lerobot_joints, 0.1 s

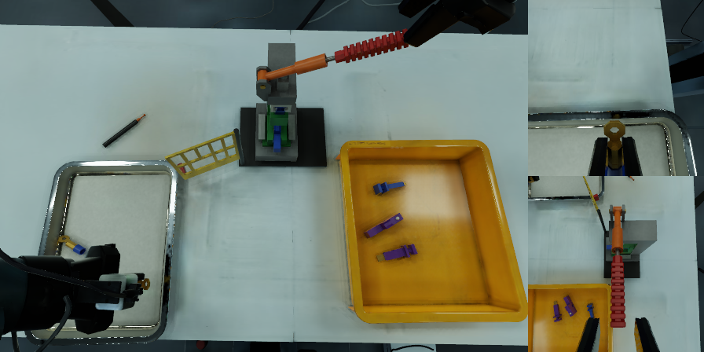R joints 36 -148 -50 -93 31 -53 21, 402 -153 355, -1 41 -91, 100 1 -1, 31. L joints -49 95 -100 -126 -16 -1 54, 103 225 98, 3 -57 -82, -100 -2 -2, 12. Camera 139 14 612, 29 0 -96, 1 -100 1
{"right_j1.pos": 36.0, "right_j2.pos": -147.9, "right_j3.pos": -50.2, "right_j4.pos": -93.4, "right_j5.pos": 30.7, "right_j6.pos": -53.3, "right_j7.pos": 20.6, "right_grip.pos": 65, "left_j1.pos": -48.7, "left_j2.pos": 95.0, "left_j3.pos": -99.6, "left_j4.pos": -126.4, "left_j5.pos": -15.9, "left_j6.pos": -0.7, "left_j7.pos": 54.2, "left_grip.pos": 25}

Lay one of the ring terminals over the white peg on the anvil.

{"right_j1.pos": 36.0, "right_j2.pos": -147.9, "right_j3.pos": -50.2, "right_j4.pos": -93.4, "right_j5.pos": 30.7, "right_j6.pos": -53.3, "right_j7.pos": 20.6, "right_grip.pos": 67, "left_j1.pos": -44.6, "left_j2.pos": 89.1, "left_j3.pos": -92.5, "left_j4.pos": -127.1, "left_j5.pos": -11.3, "left_j6.pos": 3.0, "left_j7.pos": 51.0, "left_grip.pos": 0}
